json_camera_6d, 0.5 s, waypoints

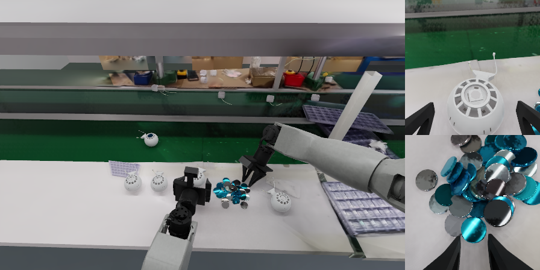R 175 183 780, -41 88 25, -59 -47 66, 28. L -26 168 746, 17 -37 91, 98 12 -13, 84. Base. Camera 672, 0 -74 -67
{"right": {"position": [0.175, 0.183, 0.780], "rotation": [-0.692, -0.124, -0.712, -0.593, -0.466, 0.657], "gripper": 0.028}, "left": {"position": [-0.026, 0.168, 0.746], "rotation": [0.058, -0.922, -0.382, 0.984, 0.118, -0.134], "gripper": 0.084}, "base": [0.000, 0.000, 0.000]}

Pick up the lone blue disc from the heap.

{"right": {"position": [0.165, 0.184, 0.776], "rotation": [-0.689, -0.119, -0.715, -0.595, -0.471, 0.651], "gripper": 0.029}, "left": {"position": [-0.024, 0.175, 0.769], "rotation": [0.060, -0.925, -0.375, 0.984, 0.117, -0.133], "gripper": 0.084}, "base": [0.000, 0.000, 0.000]}
